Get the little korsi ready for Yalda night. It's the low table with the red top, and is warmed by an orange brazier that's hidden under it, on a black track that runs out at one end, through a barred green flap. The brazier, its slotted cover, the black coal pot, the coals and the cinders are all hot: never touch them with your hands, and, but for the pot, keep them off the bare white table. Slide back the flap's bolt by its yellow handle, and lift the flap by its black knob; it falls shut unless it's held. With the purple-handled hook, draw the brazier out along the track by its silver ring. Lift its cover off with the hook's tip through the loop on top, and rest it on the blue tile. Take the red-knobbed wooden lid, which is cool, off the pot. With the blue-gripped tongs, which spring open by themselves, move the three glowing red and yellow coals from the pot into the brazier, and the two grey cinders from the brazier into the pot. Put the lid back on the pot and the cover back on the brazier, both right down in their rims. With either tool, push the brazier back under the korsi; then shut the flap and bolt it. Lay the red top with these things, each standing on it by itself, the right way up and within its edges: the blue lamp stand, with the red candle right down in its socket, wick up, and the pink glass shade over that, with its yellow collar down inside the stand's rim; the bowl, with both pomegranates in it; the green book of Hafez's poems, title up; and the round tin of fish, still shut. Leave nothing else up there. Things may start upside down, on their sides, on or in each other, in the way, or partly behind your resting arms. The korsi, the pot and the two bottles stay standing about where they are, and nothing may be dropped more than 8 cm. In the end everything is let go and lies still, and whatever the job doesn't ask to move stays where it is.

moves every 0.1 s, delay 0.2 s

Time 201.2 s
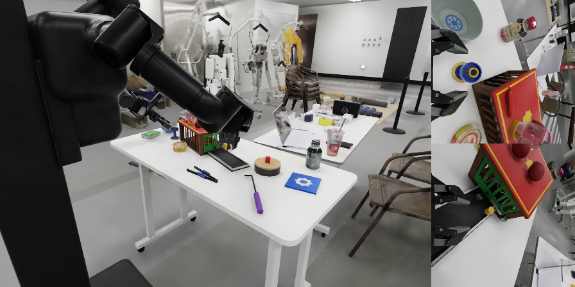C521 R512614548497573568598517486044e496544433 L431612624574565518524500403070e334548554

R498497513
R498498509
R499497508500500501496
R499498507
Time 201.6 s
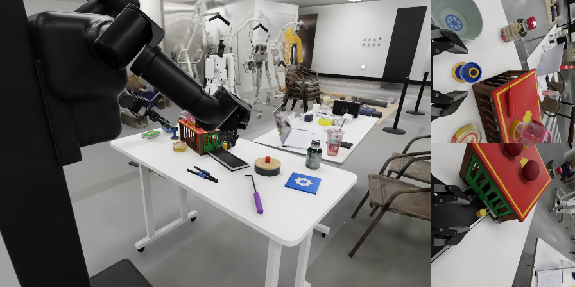C521 R511614553497573568598517486044e495544439 L431612624574565518524500403070e334548554

R499498508
R498498508
R499498506
R500498503
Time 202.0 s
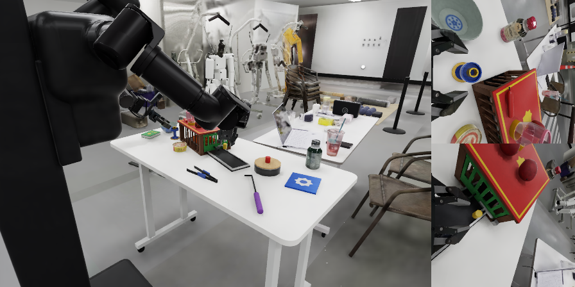C521 R510614556497573568597518485040e494544441 L431612624574565518524500403070e334548554

R500498501
R500499501
hold
R500502504
R500505507
R499511512
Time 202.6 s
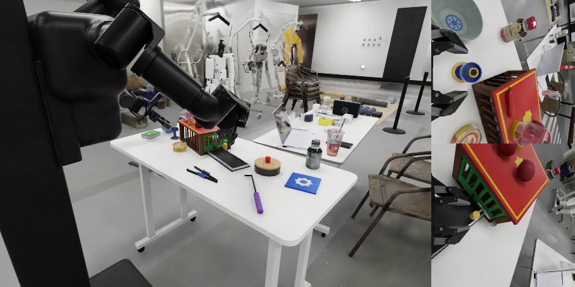C521 R510614558497573568597518486040e493544445 L431612624574565518524500403070e334548554

R498515517
R497516517
R498513515
R500508509
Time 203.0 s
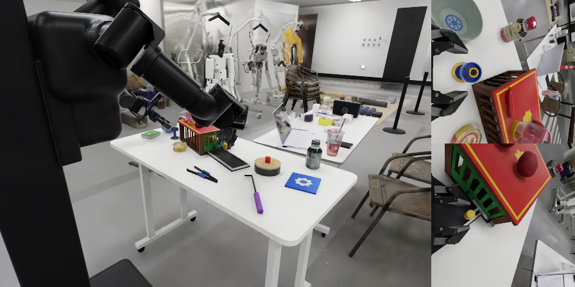C521 R510620563497573568597518486040e490544451 L431612624574565518524500403070e334548554

R500505505
R500504504
R500503503500501500460
R500501502500501500460
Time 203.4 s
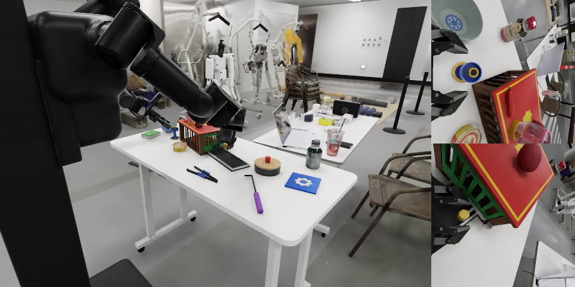C521 R510622565497573568597518486040e488544455 L431612624574565518524500403070e334548554

R500500501500500500472
R500499500500500500479
R500499500500500500479
R500499500500500500479
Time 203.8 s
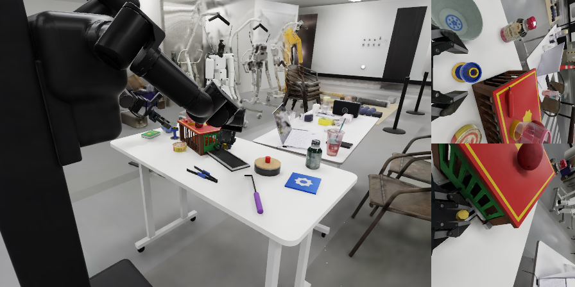C521 R510622566497573568597517485022e487544456 L431612624574565518524500403070e334548554

R501500501
R502500502
R505500503
R507499504
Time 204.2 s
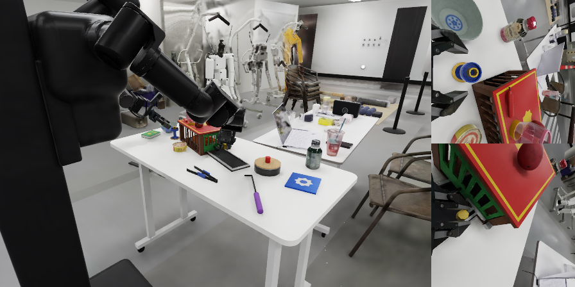C521 R510622566497573568597517485022e487543457 L431612624574565518524500403070e334548554

R505499503
R505500503
R506500504
R505499503
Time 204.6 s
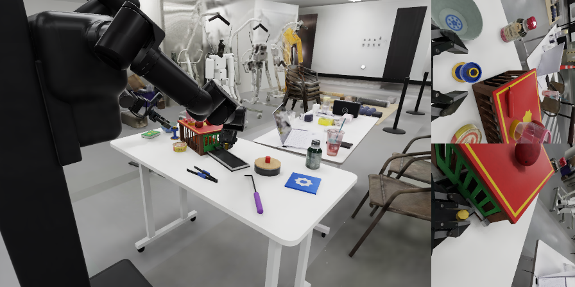C521 R513622567497573568597517485022e486542459 L431612624574565518524500403070e334548554

R503499502
R503500502
R503500502
R502499501
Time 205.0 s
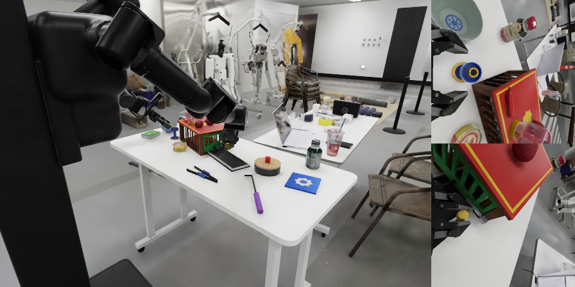C521 R514622568497573568597518485022e486541461 L431612624574565518524500403070e334548554

R501499500500500500518
R501500500500500500518
R501500500500500500516
R501500500500500500505
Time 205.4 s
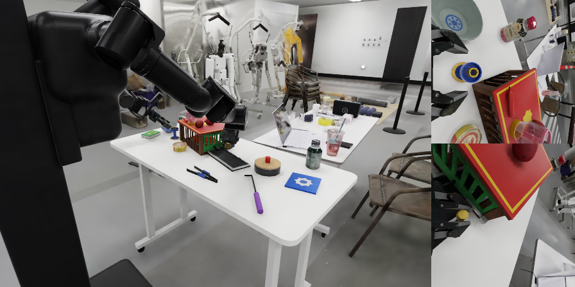C521 R514622568497573568597518485034e485541462 L431612624574565518524500403070e334548554

hold
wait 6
L503503501
L506506501
L512511502
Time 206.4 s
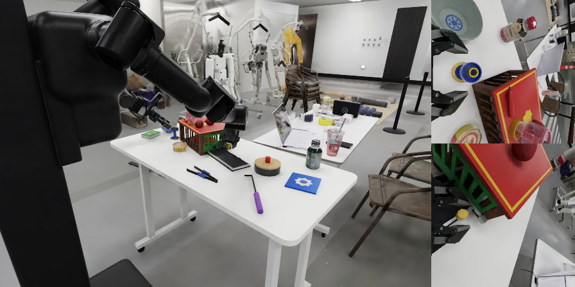C521 R514622568497573568597518485038e485540462 L431613624574565518524501403070e335549554

L516514503
L517514503
L515512504
L511508503
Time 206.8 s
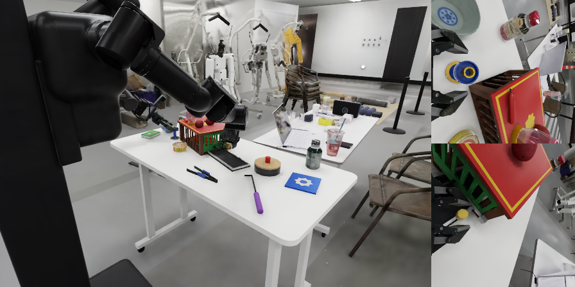C521 R514622568497573568597518485038e485540462 L437618625574565518524501403070e341551554

L507505502
L503502501500500499460
L501501500499500500460
L500500500499500500460
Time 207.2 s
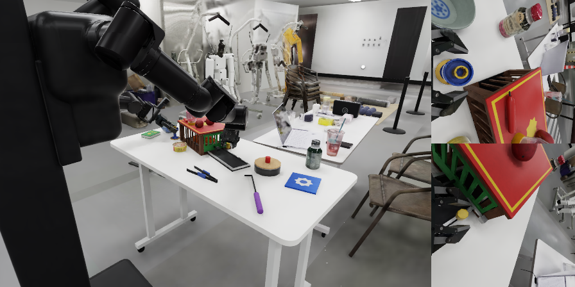C521 R514622568497573568597518485038e485540462 L440620626574564518524500403054e346552555

L500500500500500500460
L500500500500500500460
L500500500500500500460
L500497500
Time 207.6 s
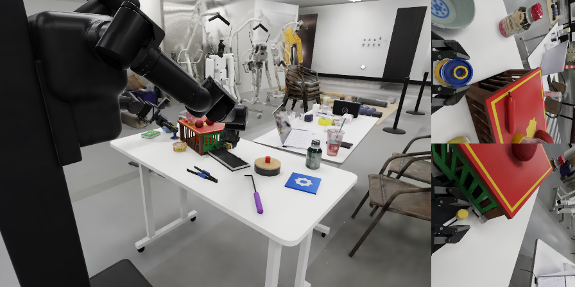C521 R514622568497573568597518485038e485540462 L440620626574564518523500403048e346552555

L500493500
L499486501
L499480503
L499482503
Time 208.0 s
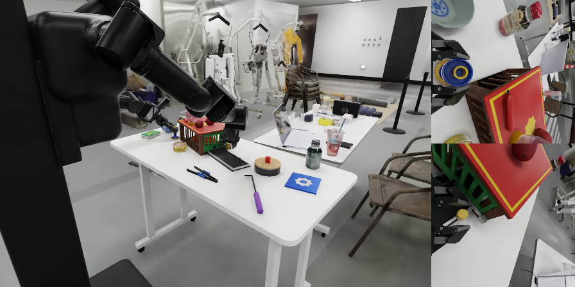C521 R514622568497573568597518485038e485540462 L440618625574565517523499403048e345552555

L500486502
L499493501
L499496502
L499499502
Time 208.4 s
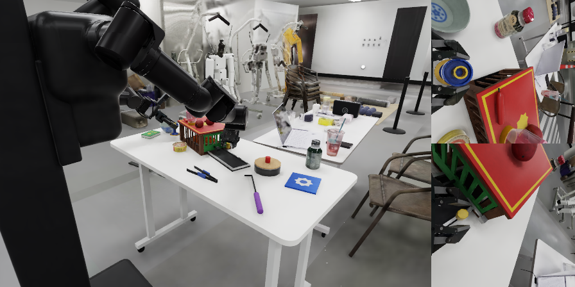C521 R514622568497573568597518485038e485540462 L440613625574565517523500403048e343550556

L499499502
L499499502
L499498502
L499498502
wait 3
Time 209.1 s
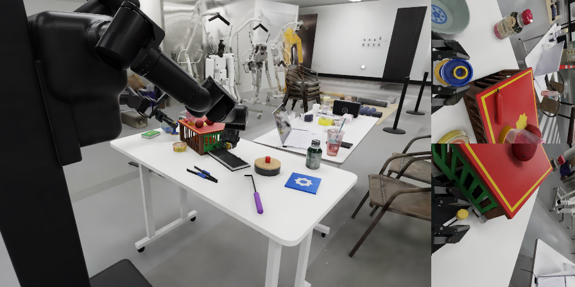C521 R514622568497573568597518485038e486540462 L440613626574565518523500403048e342550556

R500496497 L498494497
R500493494 L496488495
R501486487 L491475490
R501481482 L487465486
R496471485502500498500 L484455483
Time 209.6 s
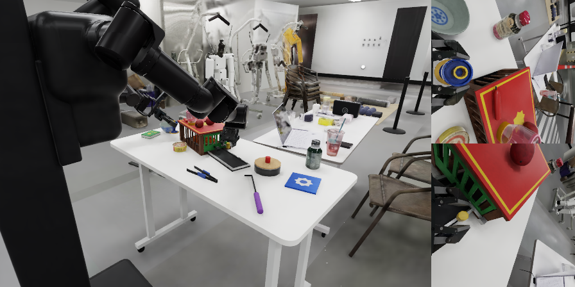C521 R514618566497573568597518486038e489541455 L437606623574564518524499403048e336547556

R490465488503500497500 L483452480
R479459496505499497500 L482450479
R474457502506499496500 L481451479
R467458508506498495500 L481451480
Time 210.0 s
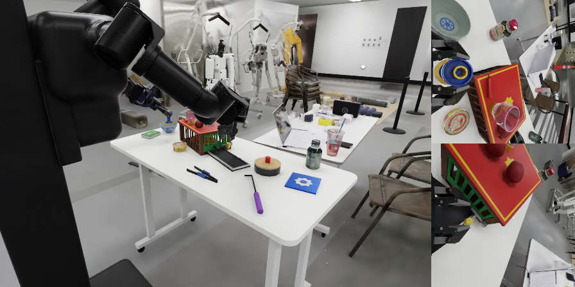C521 R510605563499571571598515486038e494543446 L432589616575564518524499403048e325541555

R464459510507498495500 L481450481
R459464512508498494500 L484451482
R456470513508498494500 L487453483
R457479512507498495500 L502464487
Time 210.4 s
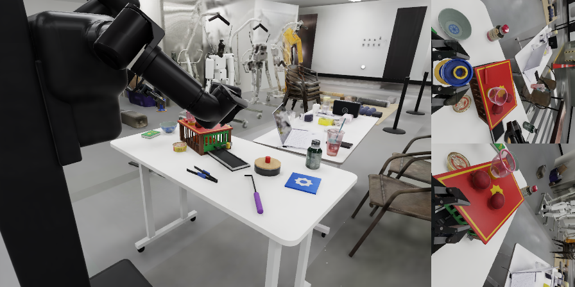C521 R496588567504563577599507489038e493545442 L425569608574565517523499403048e316535554

R462484511507498495500 L516472493
R477493506504498497500 L515484496
R485498503 L522491500
R491500502501500499500 L531499501
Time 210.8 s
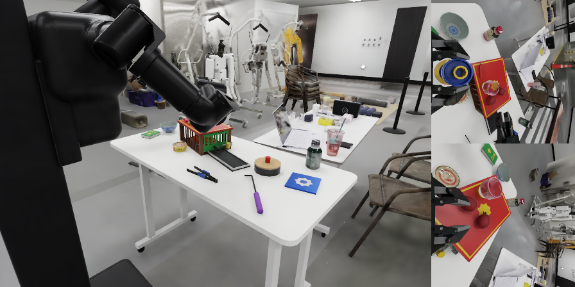C521 R482581572506556583600501492038e490548443 L427557604574564518524500403048e318533556

R489499503502500498500 L537498501
R493500501 L538497501
R497501499 L539498501
L540498502
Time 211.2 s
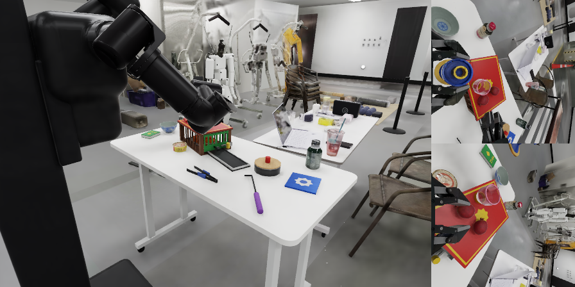C521 R479581573506554584600500493038e489548444 L441557604574565518524500403048e330535562

L526498501
L525501504
L529507509
L534509506
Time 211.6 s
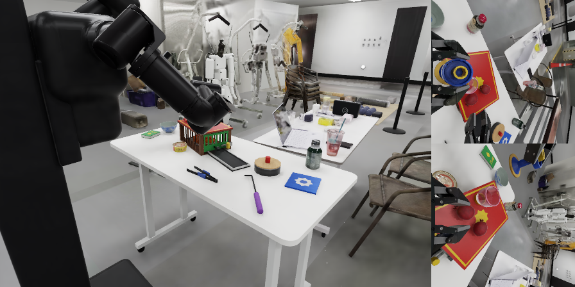C521 R479581573506554584600500493038e489549444 L451557606574564519524500403048e341537566

L532511510
L529516515e523497507
L527519516e523496506
L525521517
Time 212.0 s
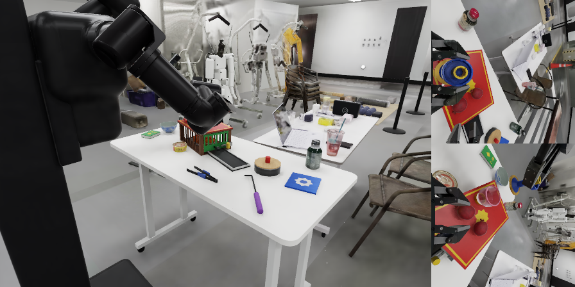C521 R479581573507554584600500492038e489549444 L465563611574564518524500403048e352538568

L525521517
L524522518
L516514511
L516514511
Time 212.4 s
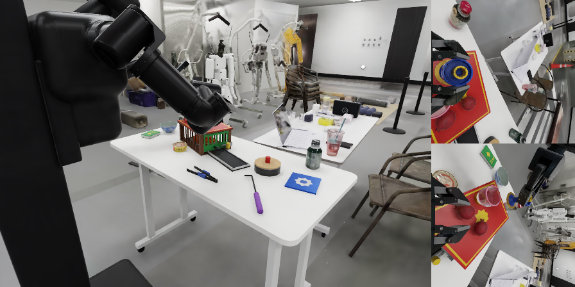C521 R479581573507554584600500492038e489549444 L473571618574564518524500403048e360537569

L521518516
L523522516
L514513509
L510512507
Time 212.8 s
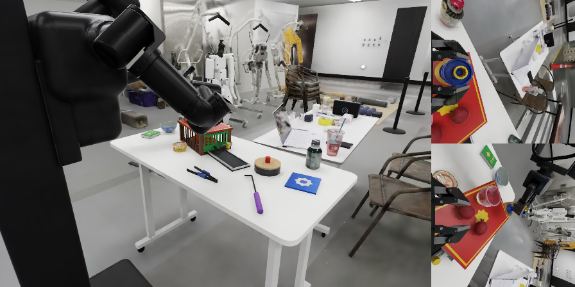C521 R479581573507554584600500492038e489549444 L481578624574564518524500403048e369537568

L510514507
L510517505
L508513504
Re504496501 L506508503
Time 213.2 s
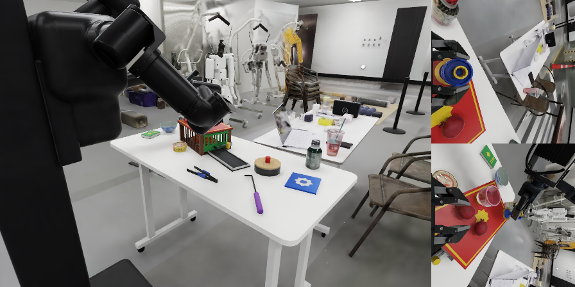C521 R479581573507554584600500492038e489548444 L484584627574564518524500403048e374536568

Re504496501 L504507501
L503507500
L502508499
L502508499
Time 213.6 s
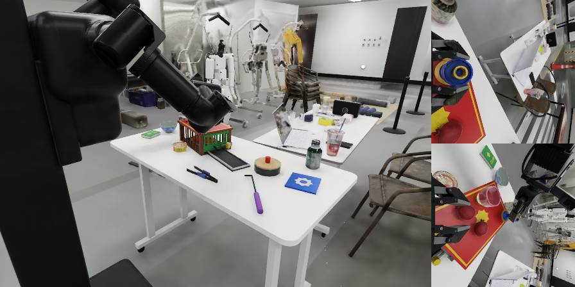C521 R479581573507554584600499492038e489548444 L485586628574564518524500403048e377536567

L502508499
L502508498
L501506498
L501504498500500500527
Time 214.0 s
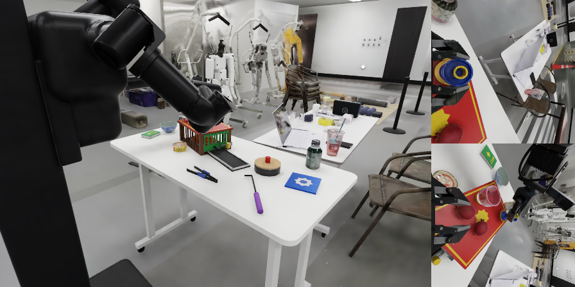C521 R479581573506554584600500492038e490548444 L485589628574564518524500403048e378537566

L501503498500500501527
L501502498500500500524
L501501499500500500508
hold
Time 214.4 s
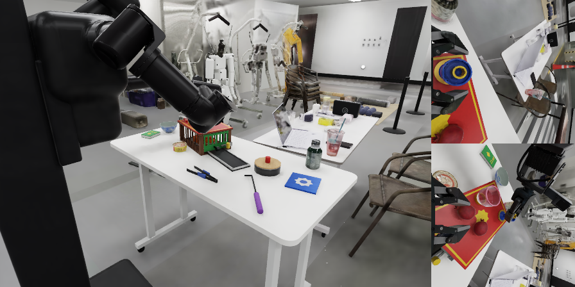C521 R479581573507554584600500492038e490548444 L486589628574564518524500403072e378537566

hold
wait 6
L496497499
L493494498
L485488496
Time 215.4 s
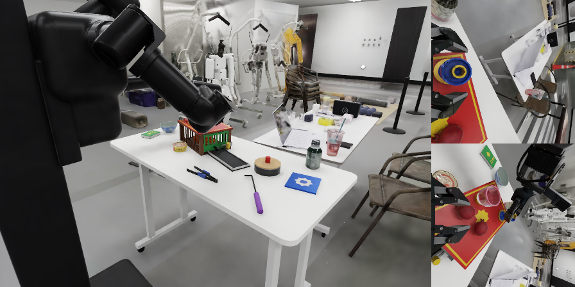C521 R479581573507554584600500492038e490548444 L486589627574564518524500403074e377537566

L479484495499498501500
L474482492497495502500
L473482488496492502500
L474485486494488502492
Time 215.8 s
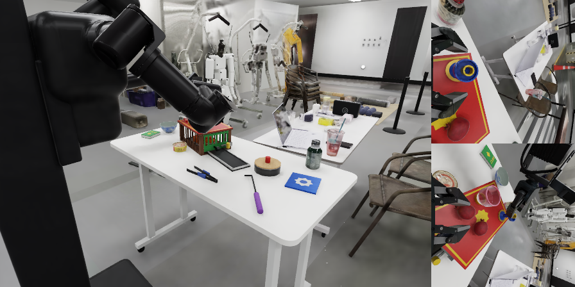C521 R479581573507554584600500492038e490548444 L477583624572567520529498404074e369539567

L475489484492486503492
L477491483491485504489
L478491482491484504494
L480491483490483503491
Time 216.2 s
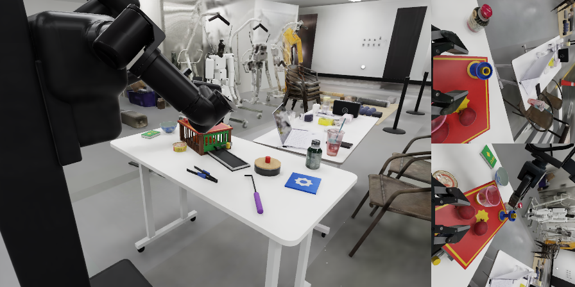C521 R479581573507554584600500492038e490548444 L466579618561574527549491413064e367544563

L481492484490483502494
L485494487490483502492e523513483
L487496489489483502494e516506490
L485502495489482505492
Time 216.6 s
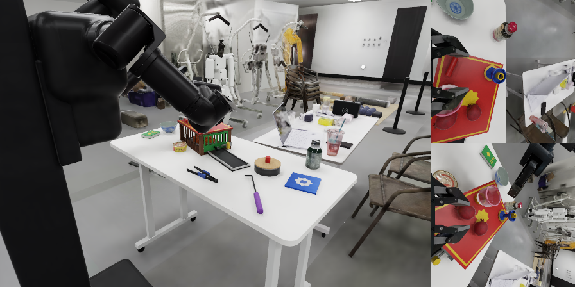C521 R479581573507554584600500492038e490548444 L459576612550581531568485429055e375550556

L489503495488482504495
L493502494488483503493e504502496
L493502496489483504495e464493519
L488506497491484507493
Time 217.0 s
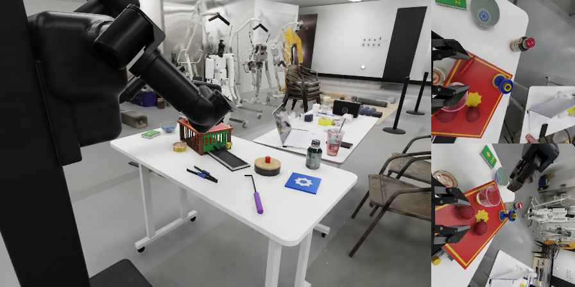C521 R479581573507554584600500492038e490548444 L455576610540587529583479449048e377551554

L485510496493484509495
L489508495492485508494
L490506497492485507500
L493506502492484506500
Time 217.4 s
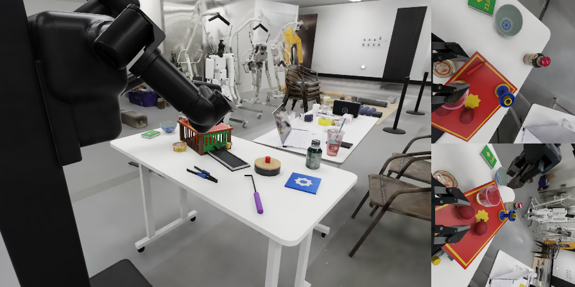C521 R479581573507554584600500492038e490548444 L451579608524594522595481477040e365543564

L497508504492484506500
L500510507492484506500
L502511510492484506500
L503510510492485506500
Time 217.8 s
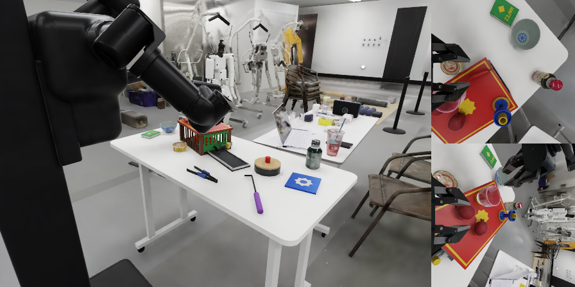C521 R479581573507554584600500492038e490548444 L451583610512598514599487502039e365534570

L504507508493487505500
L504505507495490503500
L502503504498495502500
L501504503497495502500
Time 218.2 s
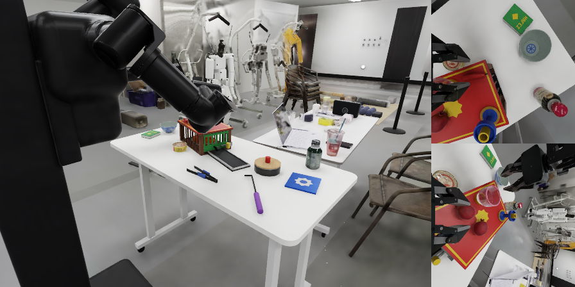C521 R479581573507554584600500492038e490548444 L452586613505600507598494519039e371529572

L502505503496493502500e510488504
L502505504496492502500e512487503
L501502505498495502500
L501502503498496501500
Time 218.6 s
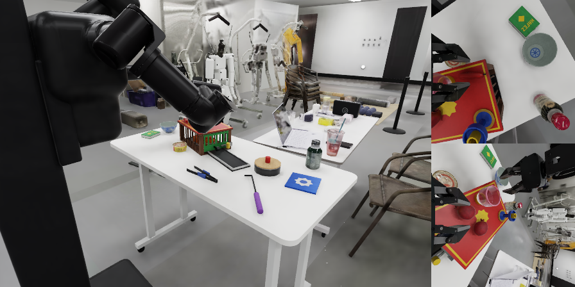C521 R479581573507554584600500492038e490548444 L453588614501600502596498528039e375526573

L502503502498496501500
L501502501498497501500e505492502
Le501492503
L498498503
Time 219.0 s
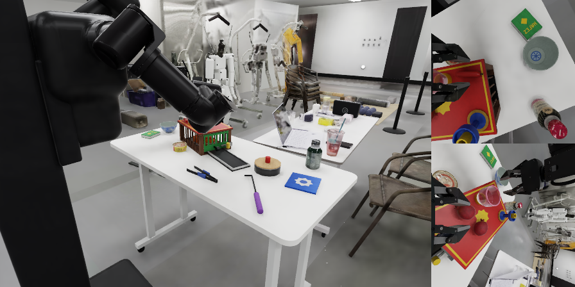C521 R479581573507554584600500492038e490548444 L454589614501600499595500532039e377525573

L498500502
hold
hold
hold
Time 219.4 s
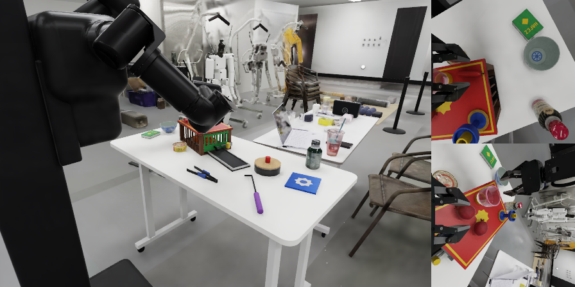C521 R479581573507554584600500492038e490548444 L453588615500600500594500533039e378524573

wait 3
L501505500
L502510500
L503519498
L504524498
L502524498e508501497
L502520498e507500498
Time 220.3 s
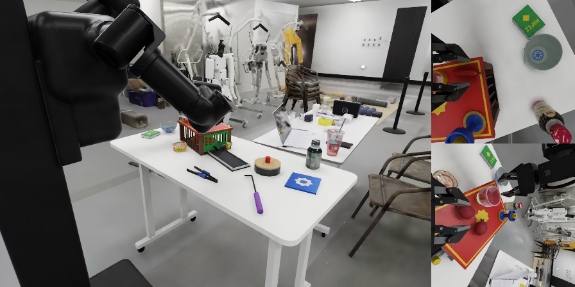C521 R479581573507554584600500492038e490548444 L454596615501600500594500533039e380524572

L500511500
L501507499
L501503499500500500462
L501502498500501500462
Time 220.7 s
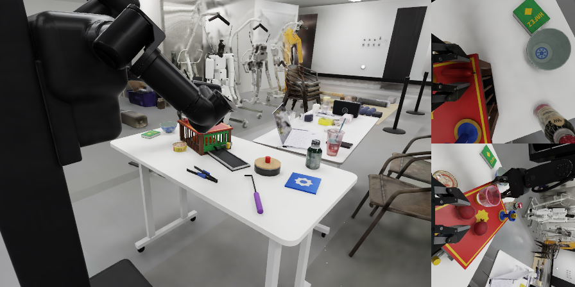C521 R479581573507554584600500492038e490548444 L454600615500600500594500533039e382525571

L502500498500501500474
L502500498500501500488
L502500498500501500488
L502500498500501500488
